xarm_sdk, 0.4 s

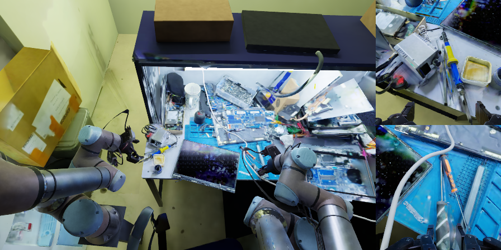R 285 -314 65, 21 12 -97, 51 -86 0, 35. L 341 287 56, 24 -43 -87, -91 -41 -5, 87. Camera -85 32 992, 54 3 -84, 8 -100 2
right.set_servo_cartesian([285.2, -313.9, 65.1, 179.7, -13.8, 30.4])
right.set_gripper_position(338)
left.set_servo_cartesian([341.0, 286.8, 56.1, -176.8, -29.7, -67.1])
left.set_gripper_position(847)

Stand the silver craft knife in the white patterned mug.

right.set_servo_cartesian([285.0, -314.1, 65.0, 179.8, -13.8, 30.4])
right.set_gripper_position(336)
left.set_servo_cartesian([331.5, 285.6, 49.9, -180.1, -30.2, -62.8])
left.set_gripper_position(848)
